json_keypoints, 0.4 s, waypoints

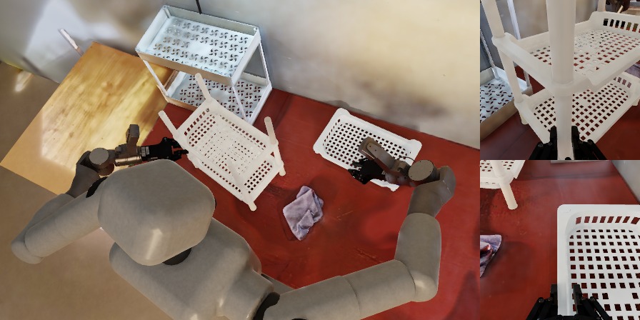R 507 -123 39, -1 79 -62, 100 1 0, 20. L 265 350 131, 70 -67 -26, -69 -72 0, 17. Camera 0 -347 1240, 25 41 -88, 57 -80 -20
{"right": {"points": [507.4, -217.0, 113.0, 486.5, -122.9, 38.8, 526.5, -122.4, 38.9]}, "left": {"points": [180.6, 429.8, 162.0, 251.6, 336.4, 130.6, 277.4, 363.5, 130.7]}}

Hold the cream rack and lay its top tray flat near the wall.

{"right": {"points": [507.1, -216.8, 106.5, 491.9, -122.7, 32.3, 520.7, -122.4, 32.3]}, "left": {"points": [180.5, 429.8, 161.7, 254.3, 339.3, 130.5, 274.7, 360.6, 130.5]}}
